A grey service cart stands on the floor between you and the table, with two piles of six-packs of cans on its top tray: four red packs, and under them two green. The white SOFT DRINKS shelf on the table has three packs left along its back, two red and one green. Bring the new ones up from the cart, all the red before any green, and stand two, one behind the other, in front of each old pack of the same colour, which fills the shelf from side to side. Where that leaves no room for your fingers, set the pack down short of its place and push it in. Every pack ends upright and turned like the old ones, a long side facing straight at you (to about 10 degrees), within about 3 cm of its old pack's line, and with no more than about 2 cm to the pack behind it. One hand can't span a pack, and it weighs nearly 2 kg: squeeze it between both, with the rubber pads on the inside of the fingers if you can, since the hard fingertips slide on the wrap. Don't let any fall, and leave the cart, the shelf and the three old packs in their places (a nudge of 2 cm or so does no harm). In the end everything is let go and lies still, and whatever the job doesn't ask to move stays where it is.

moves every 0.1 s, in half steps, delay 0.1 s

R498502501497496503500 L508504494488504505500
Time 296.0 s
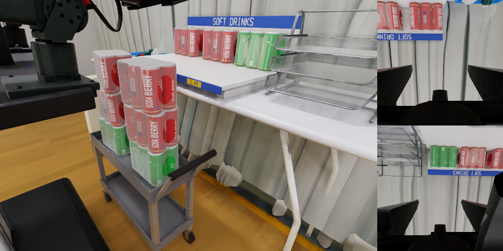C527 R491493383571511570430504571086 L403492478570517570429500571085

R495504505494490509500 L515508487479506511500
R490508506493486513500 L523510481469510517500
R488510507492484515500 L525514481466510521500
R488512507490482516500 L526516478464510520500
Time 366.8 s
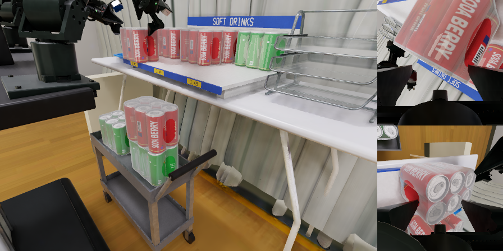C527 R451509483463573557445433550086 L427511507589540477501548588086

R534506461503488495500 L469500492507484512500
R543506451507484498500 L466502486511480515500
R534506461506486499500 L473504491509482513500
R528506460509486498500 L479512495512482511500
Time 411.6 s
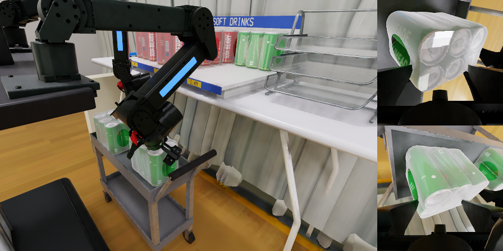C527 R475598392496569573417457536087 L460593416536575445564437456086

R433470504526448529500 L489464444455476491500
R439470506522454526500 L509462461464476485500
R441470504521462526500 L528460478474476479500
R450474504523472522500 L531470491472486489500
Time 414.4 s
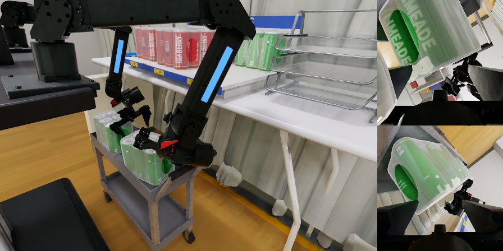C527 R473594389455541579418445482087 L453596418548539421584455529086

R500500500500500500500 L500500500500500500500
R479486503503500511500 L502504500
R478484505505500512500 L502504500
R478484505505500512500
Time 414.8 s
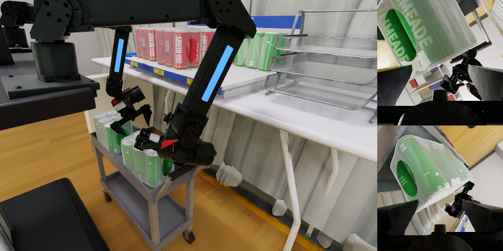C527 R475595388456544578417448482087 L454595418548538421584453529086

R478484505505500512500
R478482505505500514500
R478484505505500514500
R481484504505500512500
R485484504505502512500
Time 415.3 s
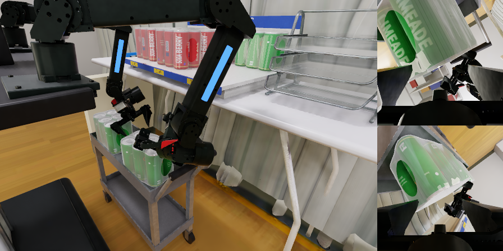C527 R474595389455544578417447482087 L454596419549538421584454529086

R485486504506502510500 L504498501
R485486504506502510500 L504498501
R491488502506502510500 L504500499
R497492497506502510500 L504500499
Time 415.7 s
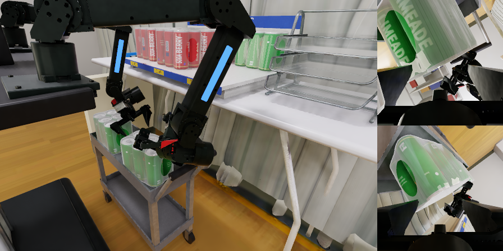C527 R474595388455543578417447482087 L454596419549538421584454529086

R495492497504502509500 L504500501
R495498497501504506500 L504502501502502499500
R499506496498504501500 L506504501502504499500
R499506496 L504504501
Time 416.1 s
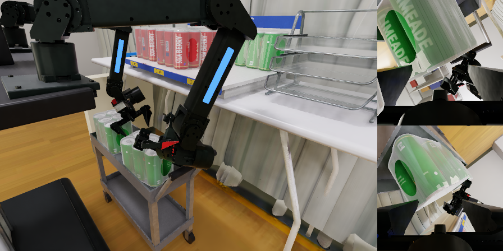C527 R474594388455541579418446481087 L454596419548538421584454529086

R499512494494506499500 L504506501505506497500
R500518492493508496500 L506508501507508496500
R500518492493508496500 L506508501507506498500
R500516492490504498500 L503508503507502498500
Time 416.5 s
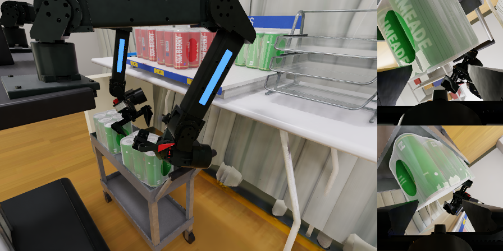C527 R474595388458541581416448483087 L454596418545537419585453526086

R502514492490500498500 L503508503507500498500
R500514492492500500500 L505508503506500499500
R500514492492500500500 L505508503506500499500
R500514492492500500500 L503508503506500499500
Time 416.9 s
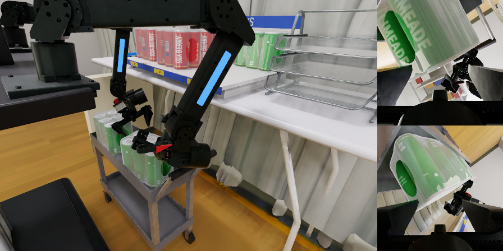C527 R473595388459541581416448484087 L454596418544536418585453525086

R501510494492500498500 L503508503506498499500
R501510494494500499500 L503508503506498499500
R502506499 L505506503506498499500
R504502501 L505508503
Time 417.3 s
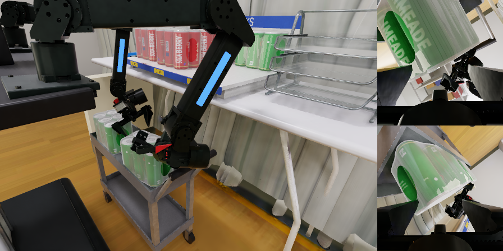C527 R473597387459544580416447486086 L454596418544536418584452524086

R504500501 L503508503
R504500501 L505508503
R504500501 L505508503
L503508503
L503508503
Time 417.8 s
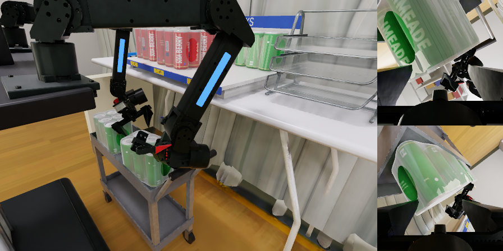C527 R473597387459544580416447486086 L454596418544536418584452524086

R493496502501500502500 L509500504504500499500
R485494504501500506500 L514494503503500497500
R476492505502498509500 L516486502502502492500
R472490506503498511500 L520480503500502490500
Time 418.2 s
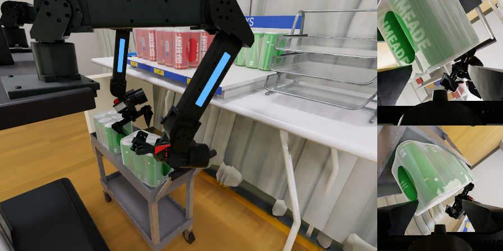C527 R473597387459544580416447487086 L454596418544537418584452524086

R485490504504500509500 L535476500501502486500
R495490505504500507500 L548470497502502482500
R497492505502498509500 L541478493503502486500
R495492503500498510500 L529486491502502490500
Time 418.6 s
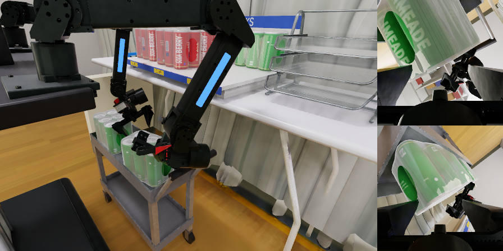C527 R474597388460544581416447487086 L455596418544537418584452524086

R496496501501498506500 L518490494499500494500
R498498501500498502500 L513492497499500496500
R501498502500498500500 L507494498500500498500
R502500500500498498500 L505496497
